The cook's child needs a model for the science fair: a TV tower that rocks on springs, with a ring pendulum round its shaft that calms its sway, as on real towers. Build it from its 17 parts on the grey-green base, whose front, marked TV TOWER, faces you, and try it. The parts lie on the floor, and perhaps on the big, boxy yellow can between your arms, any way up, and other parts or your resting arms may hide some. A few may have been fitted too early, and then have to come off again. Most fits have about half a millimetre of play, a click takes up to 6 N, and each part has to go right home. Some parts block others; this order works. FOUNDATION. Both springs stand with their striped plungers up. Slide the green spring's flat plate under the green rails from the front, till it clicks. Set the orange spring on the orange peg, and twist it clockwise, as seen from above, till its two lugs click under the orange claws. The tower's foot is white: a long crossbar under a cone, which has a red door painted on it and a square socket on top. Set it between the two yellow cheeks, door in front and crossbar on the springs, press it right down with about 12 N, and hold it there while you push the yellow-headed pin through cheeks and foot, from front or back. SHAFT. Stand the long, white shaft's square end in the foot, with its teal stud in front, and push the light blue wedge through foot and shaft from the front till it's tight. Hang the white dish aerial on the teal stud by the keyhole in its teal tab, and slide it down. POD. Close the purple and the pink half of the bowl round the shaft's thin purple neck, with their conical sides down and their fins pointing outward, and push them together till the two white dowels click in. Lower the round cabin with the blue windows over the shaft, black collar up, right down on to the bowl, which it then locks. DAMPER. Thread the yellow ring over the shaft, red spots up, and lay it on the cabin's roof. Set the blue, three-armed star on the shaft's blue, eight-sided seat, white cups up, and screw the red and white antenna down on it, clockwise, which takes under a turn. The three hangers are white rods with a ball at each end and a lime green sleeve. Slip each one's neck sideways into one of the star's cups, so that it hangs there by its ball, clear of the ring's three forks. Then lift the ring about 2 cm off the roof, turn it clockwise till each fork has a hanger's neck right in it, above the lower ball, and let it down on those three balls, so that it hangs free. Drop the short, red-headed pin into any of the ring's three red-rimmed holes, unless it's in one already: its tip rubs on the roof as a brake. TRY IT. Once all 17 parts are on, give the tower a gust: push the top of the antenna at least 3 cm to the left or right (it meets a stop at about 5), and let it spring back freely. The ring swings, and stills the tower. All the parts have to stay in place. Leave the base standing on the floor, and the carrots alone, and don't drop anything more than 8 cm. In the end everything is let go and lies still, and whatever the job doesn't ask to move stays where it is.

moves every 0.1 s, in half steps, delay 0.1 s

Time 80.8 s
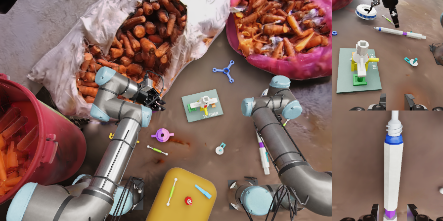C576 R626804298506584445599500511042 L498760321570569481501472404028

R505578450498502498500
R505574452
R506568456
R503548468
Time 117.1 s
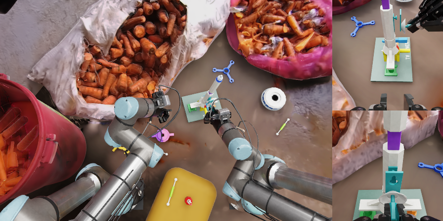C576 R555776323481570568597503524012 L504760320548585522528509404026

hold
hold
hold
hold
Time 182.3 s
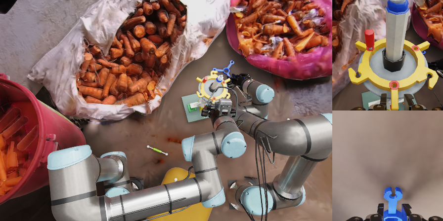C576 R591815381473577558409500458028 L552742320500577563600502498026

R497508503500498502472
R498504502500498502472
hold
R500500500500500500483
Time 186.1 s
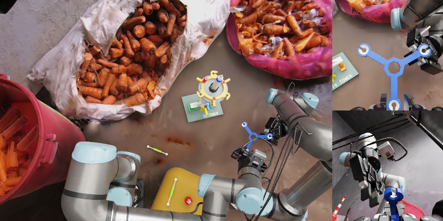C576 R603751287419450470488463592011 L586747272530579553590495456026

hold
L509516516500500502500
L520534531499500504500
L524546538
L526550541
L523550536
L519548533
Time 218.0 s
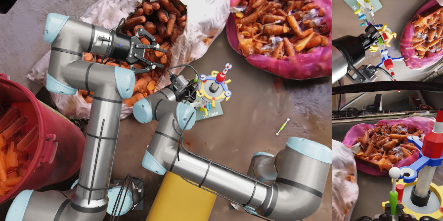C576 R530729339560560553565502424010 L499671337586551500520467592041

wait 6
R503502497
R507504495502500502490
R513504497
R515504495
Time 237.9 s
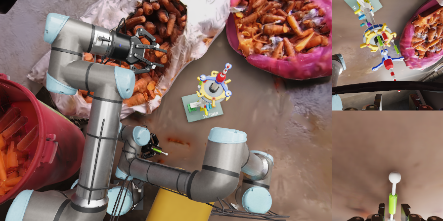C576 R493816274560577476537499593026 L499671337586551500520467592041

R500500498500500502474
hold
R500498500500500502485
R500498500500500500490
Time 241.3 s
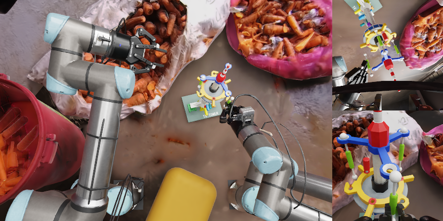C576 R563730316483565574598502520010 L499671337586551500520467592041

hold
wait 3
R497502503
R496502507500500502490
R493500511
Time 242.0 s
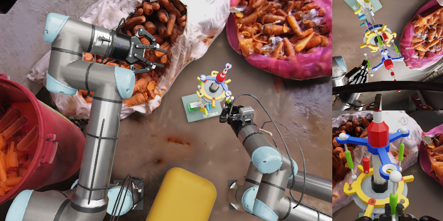C576 R563730317484565574598502520010 L499671337586551500520467592041

R493500515
R493500515
R492498517
R492498517
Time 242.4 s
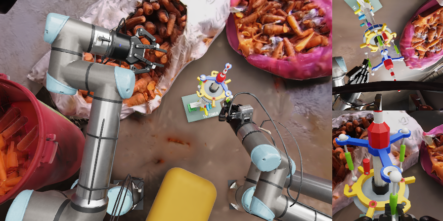C576 R562731318483566574598502520010 L499671337586551500520467592041

R492498517
R492496519
R492496519
R493500515
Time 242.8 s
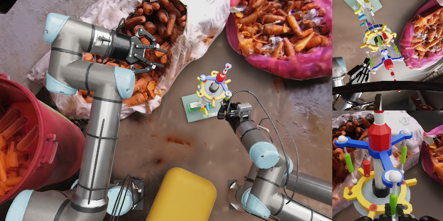C576 R561731320483566574598502520010 L499671337586551500520467592041

R493504513
R496508507
R497512505
R500512502
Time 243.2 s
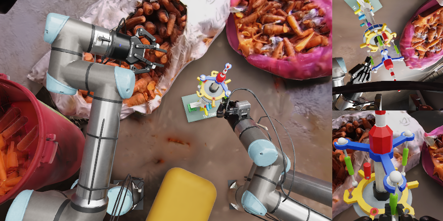C576 R560731322483565574598502520010 L499671337586551500520467592041

R500508502
R500504500
hold
hold
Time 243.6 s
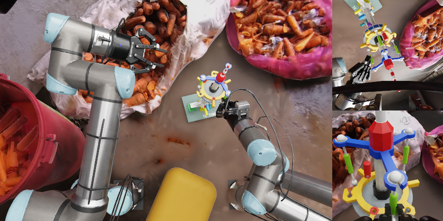C576 R560733322483565574598502520010 L499671337586551500520467592041

hold
hold
R500498500500502502516
R500498500500502502516
R500498500500502502516
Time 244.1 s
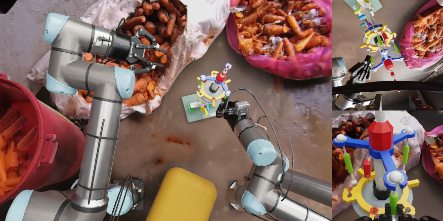C576 R560733322483565574598503520010 L499671337586551500520467592041

R500498500500500500516
R504484484500500500511
R507468467
R498472446506510499500
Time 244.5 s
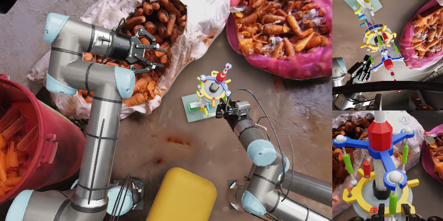C576 R560732321483566574598503520026 L499671337586551500520467592041

R485480431512518501500
R462516440522532501495
R443548452533542501495
R439560470534542502495
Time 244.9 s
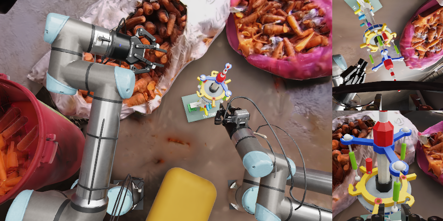C576 R558731313491563578600502510026 L499671337586551500520467592041

R441562481534538502490
R454548487526526502500
R469532491518516500500
R483518494510508500500
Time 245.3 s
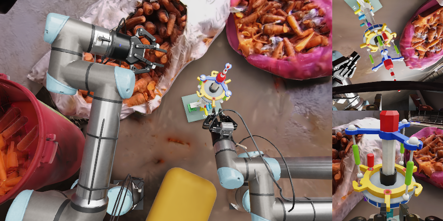C576 R552738311503552585600503495018 L499671337586551500520467592041

R490510498504504499504
R496506499502502498505
R498504500500500498505
R500502500500500498505
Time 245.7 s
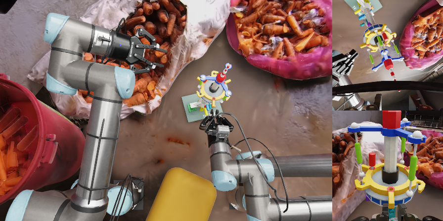C576 R551739311504550586600503493020 L499671337586551500520467592041

hold
hold
hold
hold
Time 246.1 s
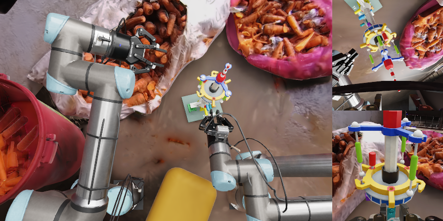C576 R551739311505550586600502494021 L499671337586551500520467592041

R502510517
R502520535
R502526548
R502530554
R503528552
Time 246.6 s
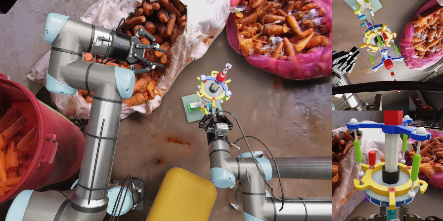C576 R551742315504550586600502494021 L499671337586551500520467592041

R504526546
R505518534
R503512521
R501506513500500502479
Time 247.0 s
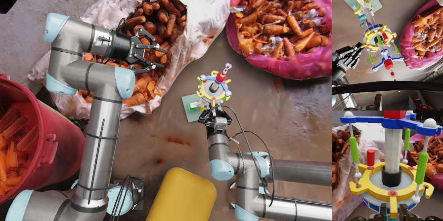C576 R551744320504550586600502494021 L499671337586551500520467592041

R501502506500500502479
R502500502500500502479
R500500502
R500500500500500502489
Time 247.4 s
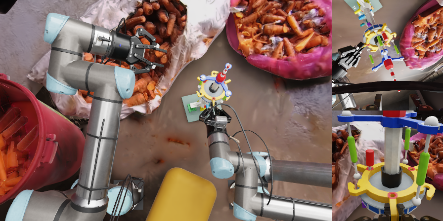C576 R551745320504550586600502494011 L499671337586551500520467592041

R500500500500500500489
R500500500500500500489
hold
hold
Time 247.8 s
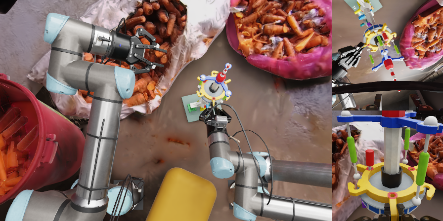C576 R551745321504550586600503494011 L499671337586551500520467592041

R502490500
R502482498
R502472498
R502464498500502500490
R494468499500514502490
R487474501500524502490
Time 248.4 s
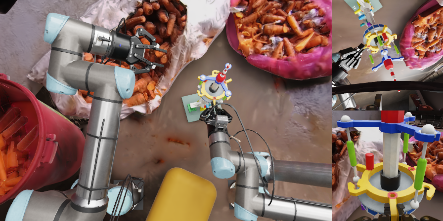C576 R552742320505551586600502493011 L499671337586551500520467592041

R481482504500532500490
R476490505500538500490
R474492506500542500490
R474494506500544500490
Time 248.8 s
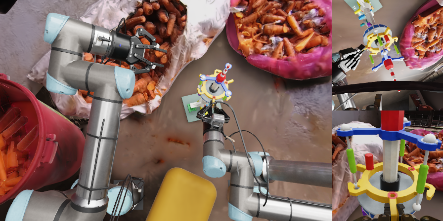C576 R549740321516551584598502480011 L499671337586551500520467592041

R474496508500544500490
R475496509500544500490
R475498511500544500490
R475498511500546500490
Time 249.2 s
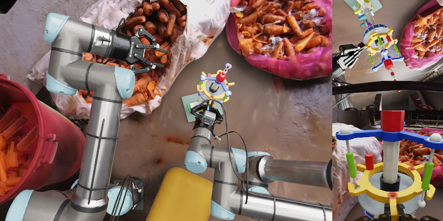C576 R546740322532551580592502462011 L499671337586551500520467592041

R475498513500546500490
R477498513500546500490
R481502512500536500490
R486506509500528500490
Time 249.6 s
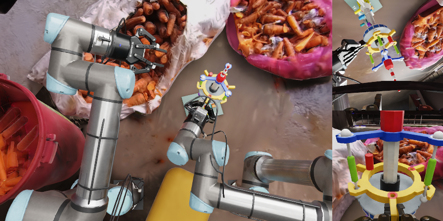C576 R543740323546551572584502445011 L499671337586551500520467592041

R491510504500514500490
R496512501500504500490
R500514498500496500490
R502516498500492502490
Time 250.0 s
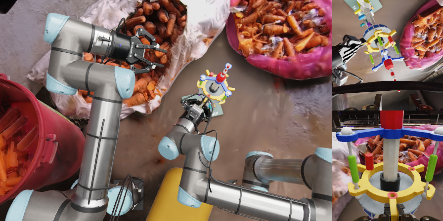C576 R543741324550551569580501441011 L499671337586551500520467592041

R502512498500492500490
R500508498
hold
hold
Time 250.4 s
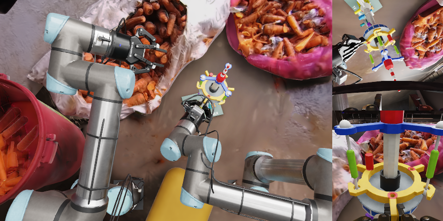C576 R543743323548551571582501443011 L499671337586551500520467592041

hold
hold
hold
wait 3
R500500500500500502514
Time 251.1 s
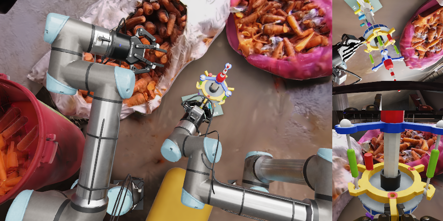C576 R543743323548551571582501443011 L499671337586551500520467592041

R500500500500500502513
R500500500500500500513
R502500500500500500513
R486486478500502500509
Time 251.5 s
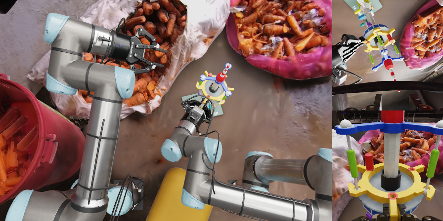C576 R543743323547552571583502444025 L499671337586551500520467592041

R473470455
R463488428512514527500
R459510407525526555500
R475548410534544584500
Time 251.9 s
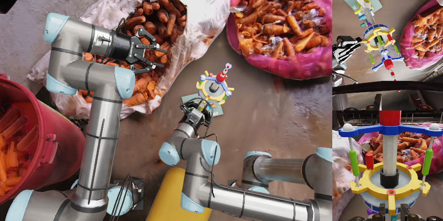C576 R540741318547552571581508441024 L499671337586551500520467592041

R494576419538558605500
R517596444535568617500
R531606464532574624500
R543612481526576629476
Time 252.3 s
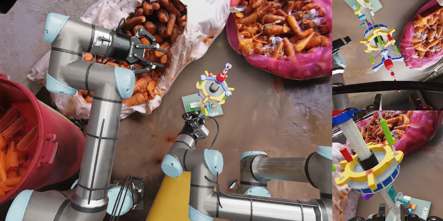C576 R539750309539560569552548429024 L499671337586551500520467592041

R549612493522578632476
R555616500515580633476
R556618505511580634490
R556618506503582632487
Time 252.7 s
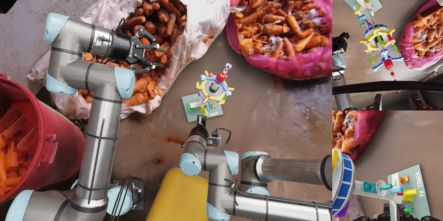C576 R545764308524572565495568426000 L499671337586551500520467592041

R554618508497584631500
R546612516492588627500
R538606523488592626500
R533598536487598620500
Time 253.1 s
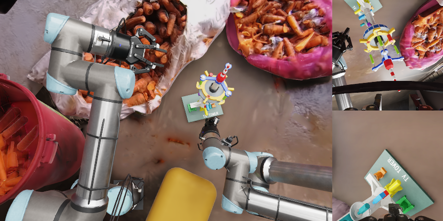C576 R551778309503581559437547438000 L499671337586551500520467592041

R529592545486602616500
R519574560488586592500
R513556569490570570500
R508536557494546544500
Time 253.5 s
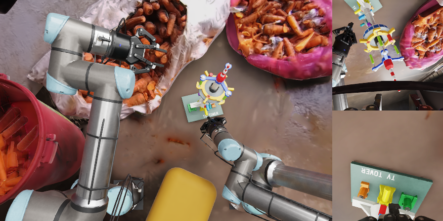C576 R554788315489582556405508468000 L499671337586551500520467592041

R505522540496526526500
R503512523499514514500
R501506513499506506500
R501504506
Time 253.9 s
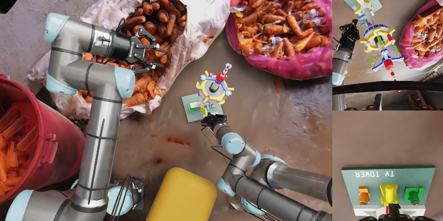C576 R555791320486582556402498479000 L499671337586551500520467592041

hold
hold
hold
hold
